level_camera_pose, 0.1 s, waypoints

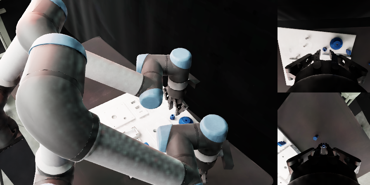R 210 896 429, 0 100 -1, -3 -1 -100, 11. L 152 895 727, 1 100 -1, 59 -1 -81, 34. Camera 967, 0 74 68, 100 0 0
R552724357500600499497499400011 L538724432501600499559499419034

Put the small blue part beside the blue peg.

R553724357500600499497499400000 L538725431500600499558499419034
